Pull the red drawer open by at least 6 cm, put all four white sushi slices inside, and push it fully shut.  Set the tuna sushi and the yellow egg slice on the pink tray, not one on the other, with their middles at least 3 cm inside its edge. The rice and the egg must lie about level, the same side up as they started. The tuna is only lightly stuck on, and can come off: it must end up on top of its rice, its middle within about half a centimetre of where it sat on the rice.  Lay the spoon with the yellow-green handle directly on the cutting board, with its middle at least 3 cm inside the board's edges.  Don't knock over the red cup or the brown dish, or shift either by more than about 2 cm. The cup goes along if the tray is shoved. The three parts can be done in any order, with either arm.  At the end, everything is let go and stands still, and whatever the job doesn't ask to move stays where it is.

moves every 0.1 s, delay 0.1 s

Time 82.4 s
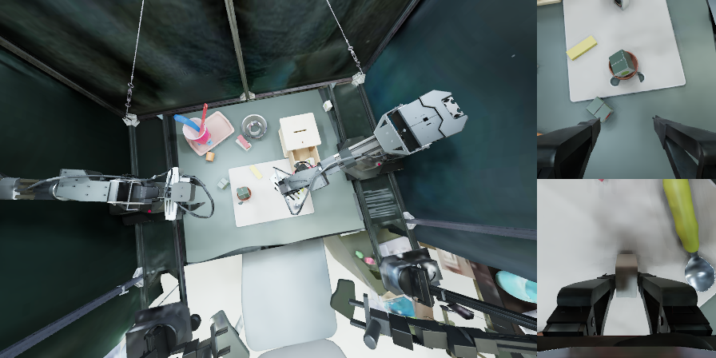C581 R516669264502600501427500569020 L442633259551586503497499600053

R496447506499490502490
R505437519499479502490
R512432531499470502490
R521442547499466502490
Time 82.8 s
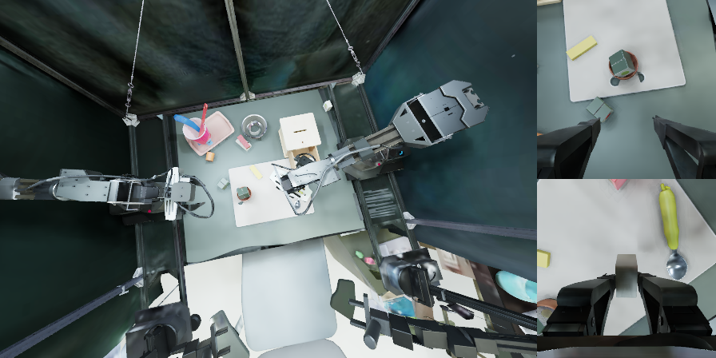C581 R518652266502600501415501552020 L442633259551586503497499600053

R529454556499465502490
R539476559500464501490
R544492558501464500490
R538512545501470500490
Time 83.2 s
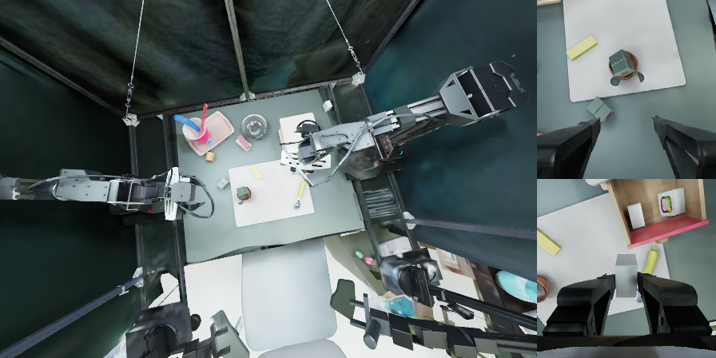C581 R529637283499600500400499506020 L442633259551586503497499600053

R530526534500477500490
R516536519500487500490
R506540511500496500490
R501542505
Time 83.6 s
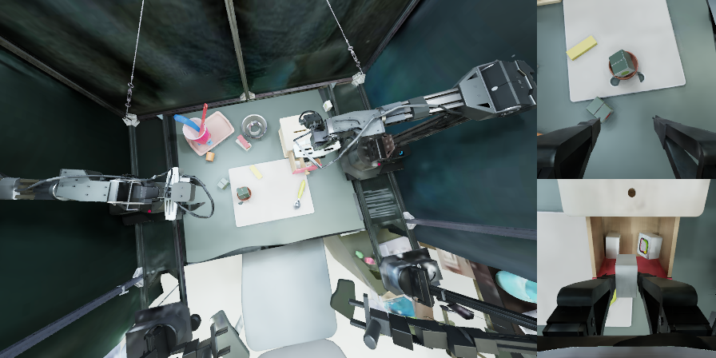C581 R539645293499600500402499480020 L442633259551586503497499600053

R500544504
R500538505
R500532504
R500525504
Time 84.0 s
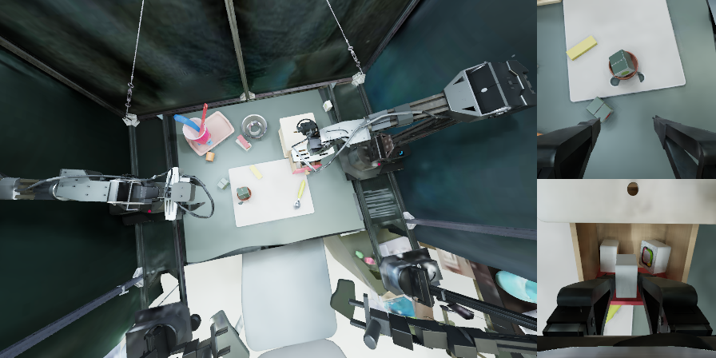C581 R539657293498600500402498479020 L442633259551586503497499600053

R500520505
R501515505
R501509505
R501506505
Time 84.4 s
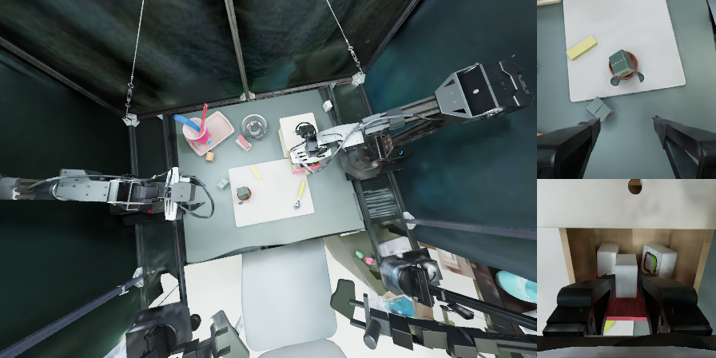C581 R539662293498600500402498480020 L442633259551586503497499600053

R501506505
R501506505
R501506505
R501504504
R500502502
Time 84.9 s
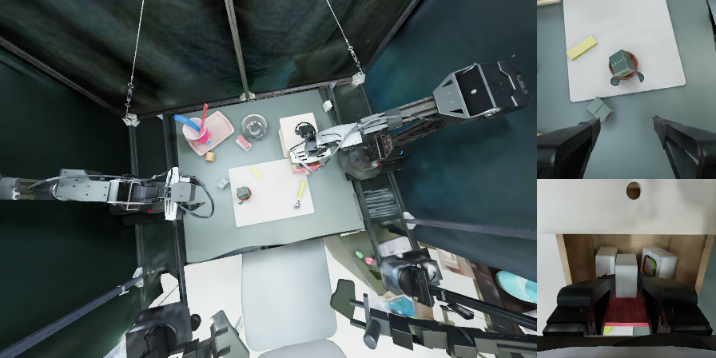C581 R539663294499600500402499480020 L442633259551586503497499600053

hold
hold
hold
hold
R500500500500500500514
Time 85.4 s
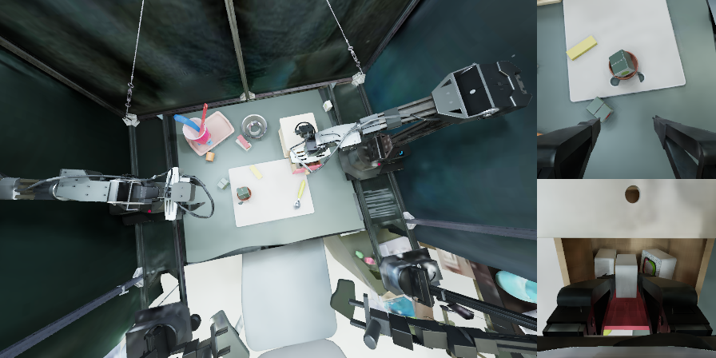C581 R539663294499600500402499480020 L442633259551586503497499600053

R500500500500500500514
R500500500500500500511
hold
hold
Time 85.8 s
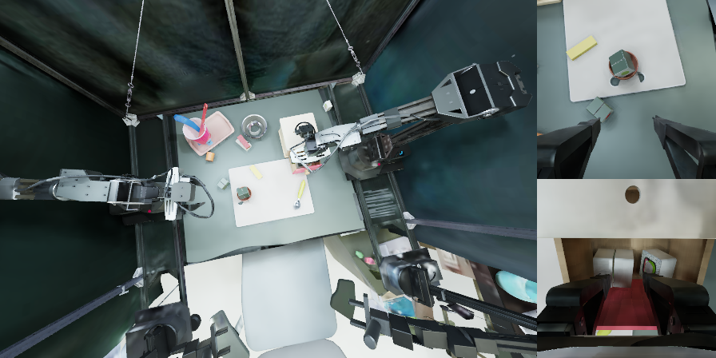C581 R539663294499600500402499480033 L442633259551586503497499600053

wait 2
R498481500
R497461501
R496448508
R496446515500501502500
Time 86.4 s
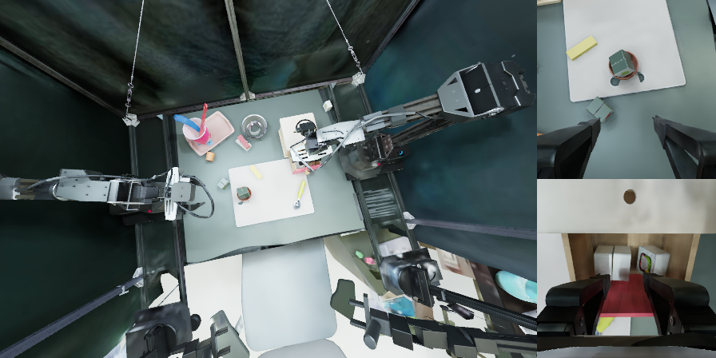C581 R539657295501600500402501479033 L442633259551586503497499600053

R508455532500493502528
R518464546500484502528
R525475555500478502516
R529484556500474502500
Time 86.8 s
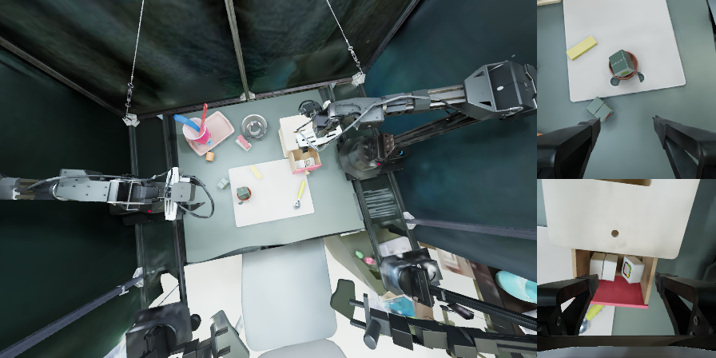C581 R543643307500600500406500465060 L442633259551586503497499600053

R531493554500472501500
R531497551500471500500
R530501549500471500500
R529502549500470501500
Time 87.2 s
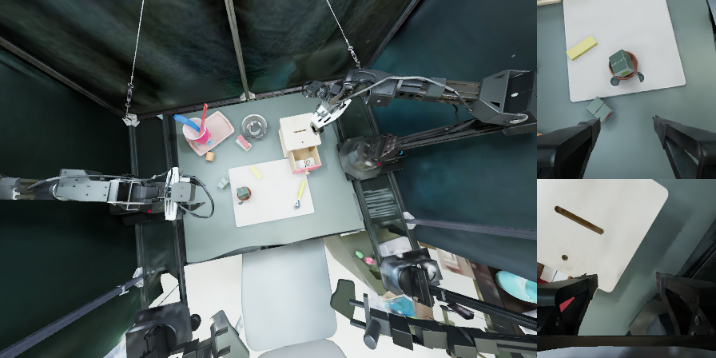C581 R555641327500600500426500432060 L442633259551586503497499600053

R529505548500470501500
R528506549500470501500
R528510549500469501500
R528511551500468501500
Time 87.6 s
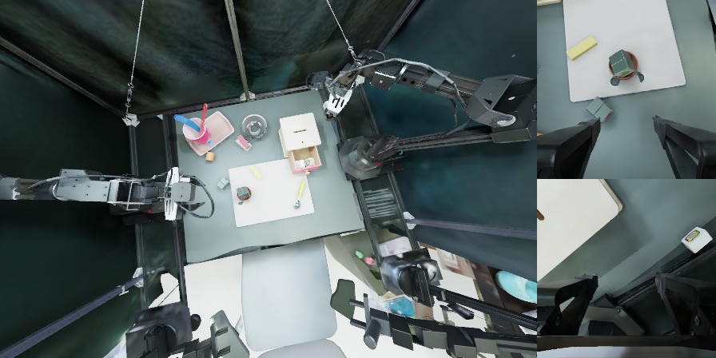C581 R566643344500600500461500408060 L442633259551586503497499600053

R526514553500467501500
R523517556500467501500
R518523552501469501500
R514529548501472502500
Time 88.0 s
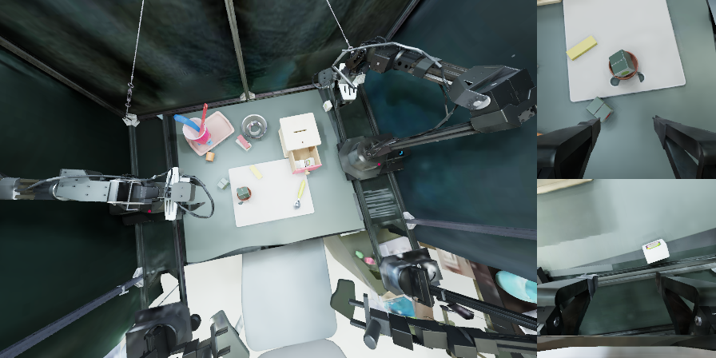C581 R577650362500600499504499400060 L442633259551586503497499600053

R506529533501479502500
R502528521501486501500
R497516511501493501500
R498507504
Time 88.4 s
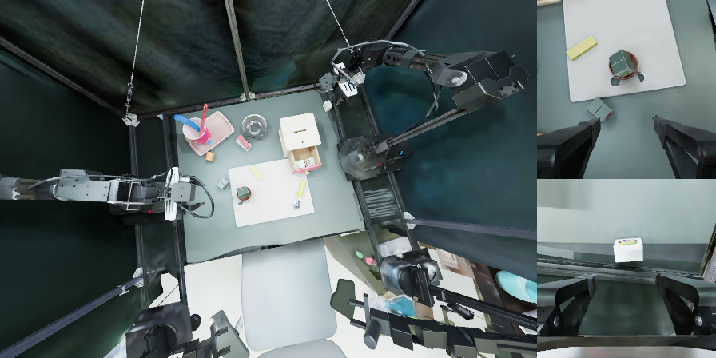C581 R580660373500600499530499404060 L442633259551586503497499600053

hold
hold
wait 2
R493509497
R486519494
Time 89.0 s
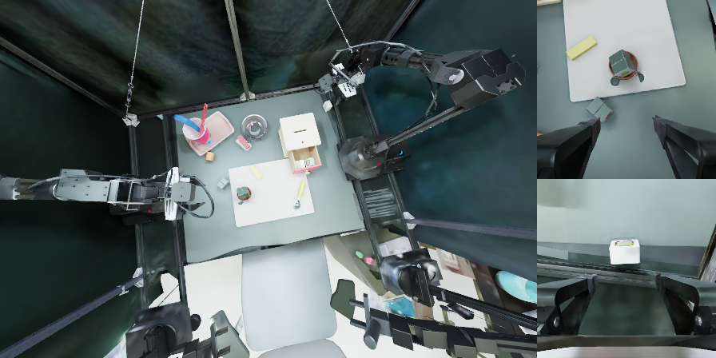C581 R580662374500600500531500405060 L442633259551586503497499600053

R487523495
R489522496
R494517498
R496514499
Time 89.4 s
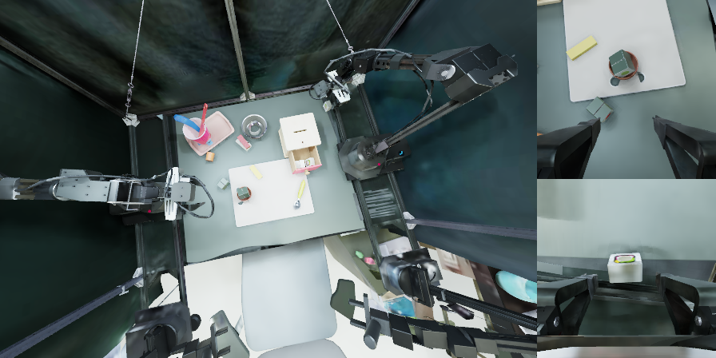C581 R577669373500600499531500405060 L442633259551586503497499600053

R496508499
R496504498
R497500498
R496499498
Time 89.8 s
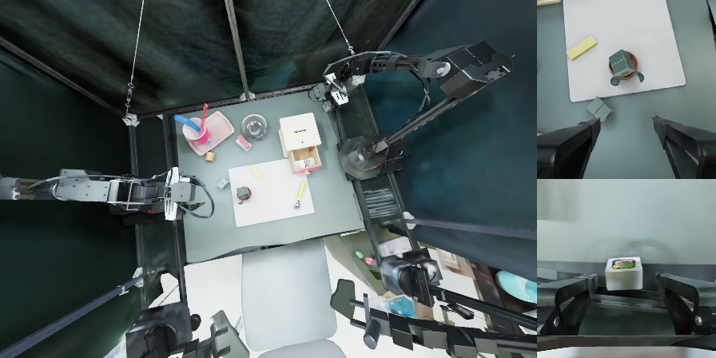C581 R577672373499600499530500405060 L442633259551586503497499600053

R496499497
R497499498
R497499499
R498500499
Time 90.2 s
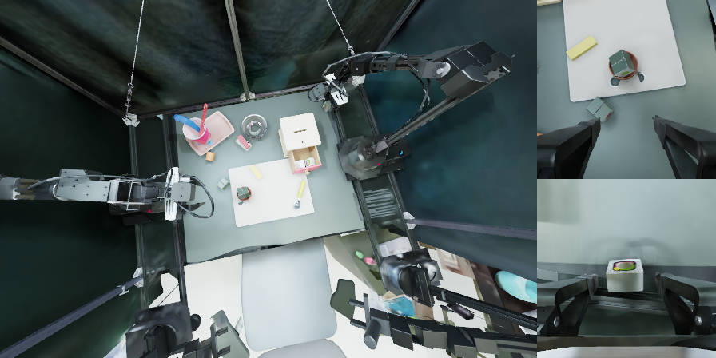C581 R577672373499600499531500405060 L442633259551586503497499600053

hold
hold
hold
hold
